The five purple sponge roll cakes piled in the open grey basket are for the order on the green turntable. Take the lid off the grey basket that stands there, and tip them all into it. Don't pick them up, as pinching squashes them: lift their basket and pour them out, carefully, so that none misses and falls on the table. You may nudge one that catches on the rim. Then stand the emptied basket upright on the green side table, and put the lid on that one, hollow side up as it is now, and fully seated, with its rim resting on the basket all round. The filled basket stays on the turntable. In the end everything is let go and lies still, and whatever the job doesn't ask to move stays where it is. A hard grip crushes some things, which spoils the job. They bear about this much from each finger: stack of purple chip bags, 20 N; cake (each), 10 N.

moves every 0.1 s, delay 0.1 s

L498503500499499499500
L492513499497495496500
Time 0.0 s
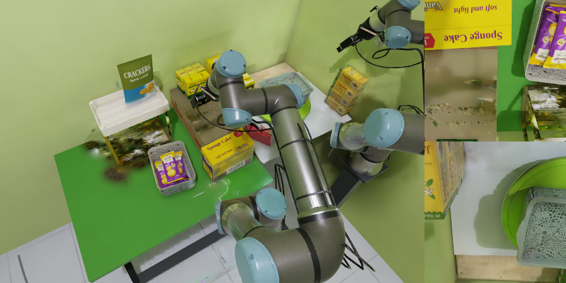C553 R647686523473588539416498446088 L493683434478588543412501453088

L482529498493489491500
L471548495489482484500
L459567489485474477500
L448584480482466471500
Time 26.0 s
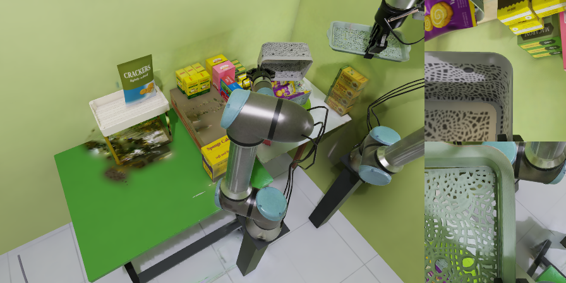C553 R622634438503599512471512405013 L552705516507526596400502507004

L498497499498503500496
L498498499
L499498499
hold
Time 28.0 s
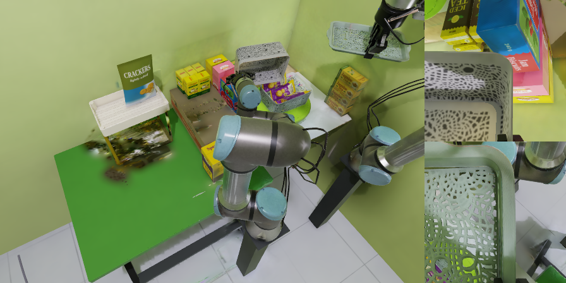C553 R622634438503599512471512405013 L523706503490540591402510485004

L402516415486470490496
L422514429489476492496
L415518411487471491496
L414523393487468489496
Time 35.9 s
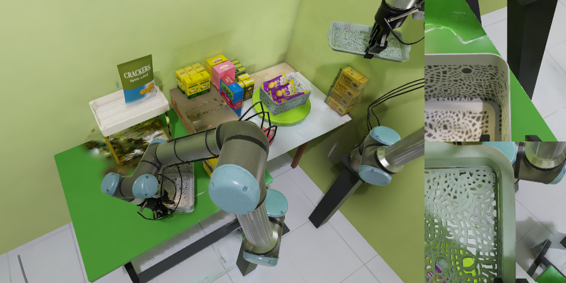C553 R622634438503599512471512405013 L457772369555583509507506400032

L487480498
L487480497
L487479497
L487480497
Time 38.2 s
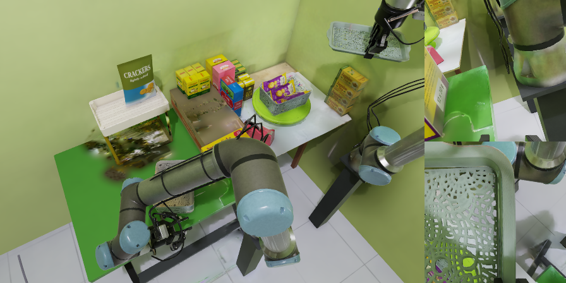C553 R622634438503599512471512405013 L478750344569550553540535415032

L511491494507494497500
L505496497503497498500
L503498499
hold
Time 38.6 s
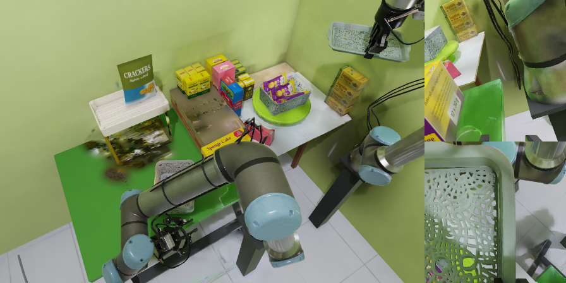C553 R622634438503599512471512405013 L482746341567543561547539421032

hold
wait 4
R495500501500499500490
R482502505500495500490
R460505510500489500490
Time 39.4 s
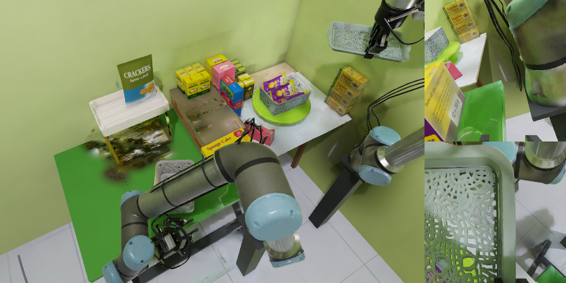C553 R622634438503599512471512405013 L482746341566543561548539421032

R434510516499482500490
R406518520499474500490
R379528522498467500490
R400524517499472500490
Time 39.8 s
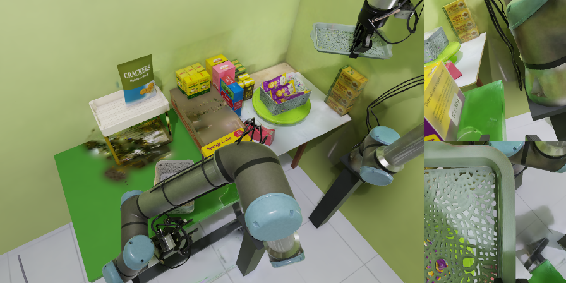C553 R608636442502599512484512402013 L482746341567543561547539421032

R382535514499467500490
R365547509499462500490
R389541506499469500490
R369556500499463500490
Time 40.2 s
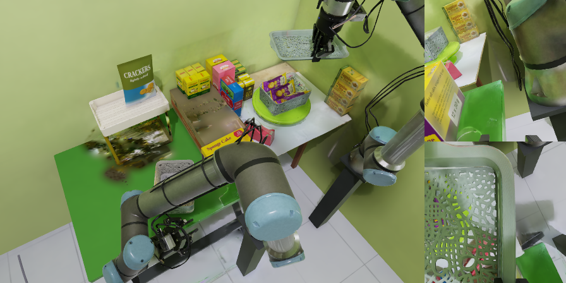C553 R580644445499599511512511401013 L482746341567543561547539421032

R403544498499472500490
R381562490499465500490
R409550491499474500490
R385571481499466500490
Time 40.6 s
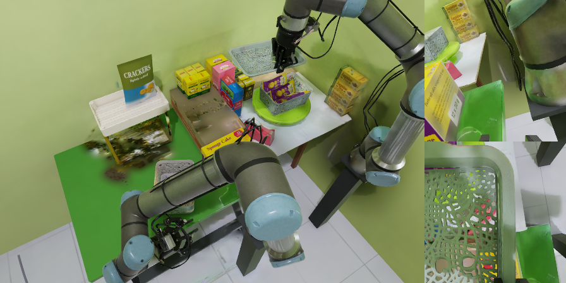C553 R553656445497599509538510408013 L482746341567543561547539421032

R412557484499473500490
R390580473499465501490
R416563477500473501490
R396587465500465501490
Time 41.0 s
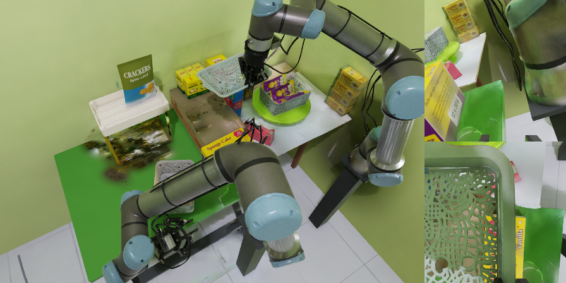C553 R528672441494600507560509420013 L482746341567543561547539421032

R421569471500473501490
R406592458500466501490
R429572466500474501490
R417595454500467501490
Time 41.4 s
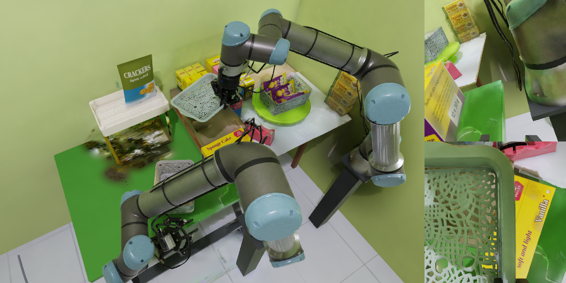C553 R507690434492600506578510438013 L482746341567543561547539421032

R438574463500475501490
R429595451500469501490
R426611441501466501490
R441592451500472501490
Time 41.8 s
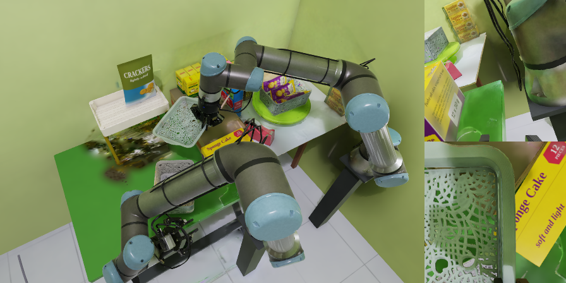C553 R490711424490599504590510459013 L482746341567543561547539421032

R442601445501470501490
R449602444501470501490
R454601443501471502490
R462592448500474502490
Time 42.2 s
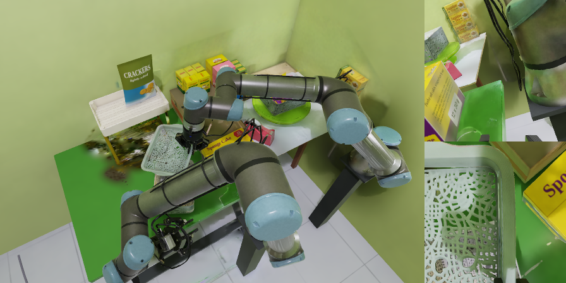C553 R475735411489599502598511483013 L482746341567543561547539421032

R473571459500480501490
R483548472500486501490
R490528483500492500490
R495515491500496500490
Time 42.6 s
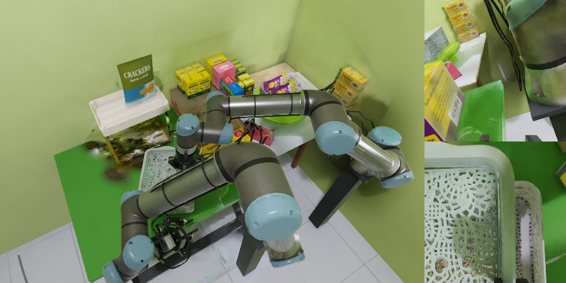C553 R468753400488599500599512501013 L482746341567543561547539421032

R497507495
R498504498
R499502498
hold
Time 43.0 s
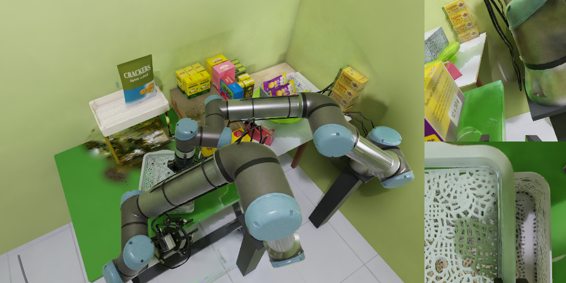C553 R467756399488599500599512503013 L482746341567543561547539421032

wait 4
R505502500
R511505500500499501490
R514506500
R517505500
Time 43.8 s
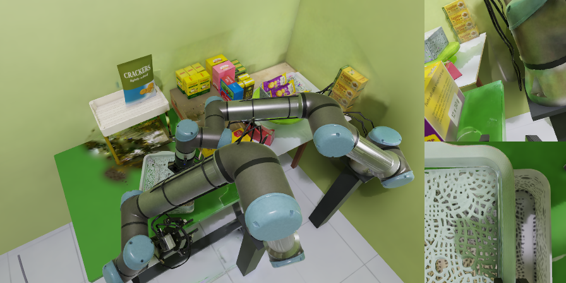C553 R468757398488599499599512503013 L482746341567543561547539421032

R519507499
R521508499
R519507499500499501490
R518510499
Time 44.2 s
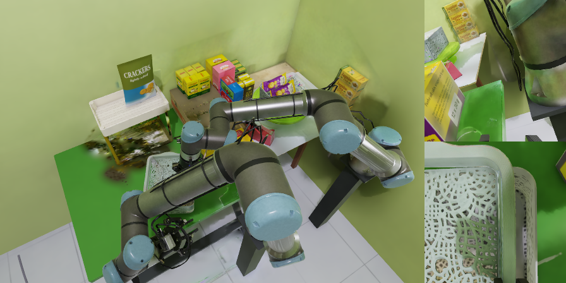C553 R472759398487599499599513504013 L482746341567543561547539421032

R517512499
R513510500
R509511500
R506513500
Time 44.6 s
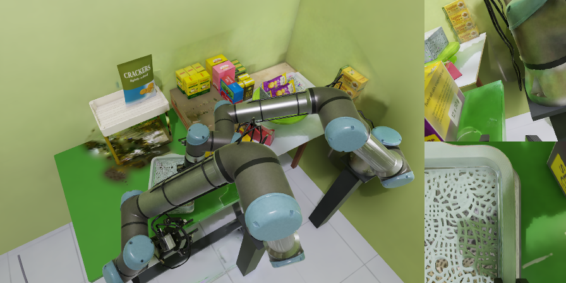C553 R476762398487599499599513505013 L482746341567543561547539421032

R503513500
R502513500
R501512500
R501512500
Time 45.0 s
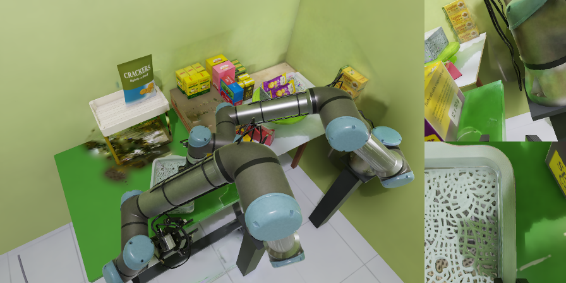C553 R477765398486599499599514505013 L482746341567543561547539421032

R501511500
R501509500
R501507500
R501505500
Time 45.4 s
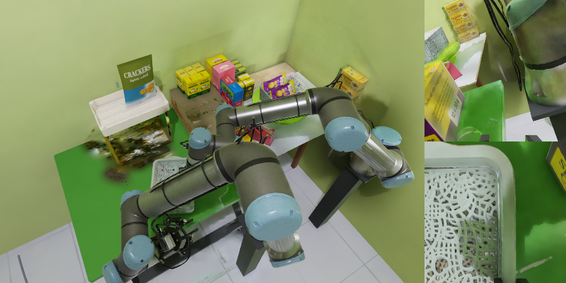C553 R477767398486599499599514505013 L482746341567543561547539421032

R501504500500500500521
R501503500500500500521
R501503500500500500521
R501502500500500500521
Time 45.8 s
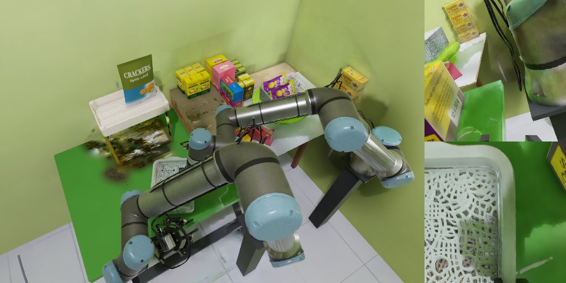C553 R477768398486599499599514505015 L482746341567543561547539421032

R501495500500500500518
R500488500
R500486500
R498481501500500500540
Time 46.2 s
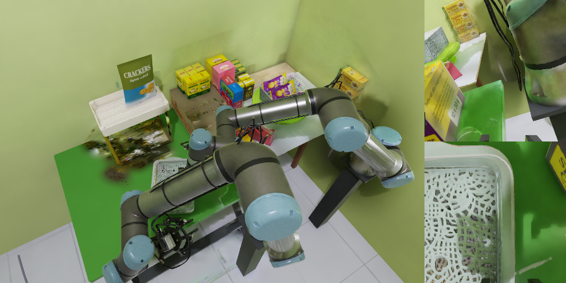C553 R477769398486599499599514505034 L482746341567543561547539421032

R495477501500500501540
R493475501500500501540
R489475502500500501540
R486476503500500501540
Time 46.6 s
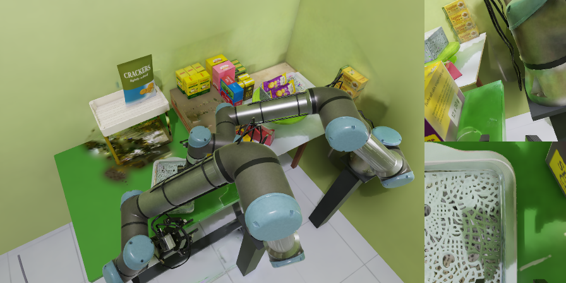C553 R476765398486599499599514505051 L482746341567543561547539421032

R483478503500500500530
R485485503500500500515
R484486503500500500514
R484486504500500500508
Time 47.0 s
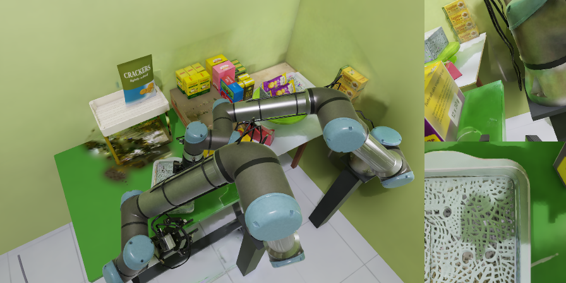C553 R473759398486599499599514505082 L482746341567543561547539421032

R482485504
R485487504
R484487504
R483487504
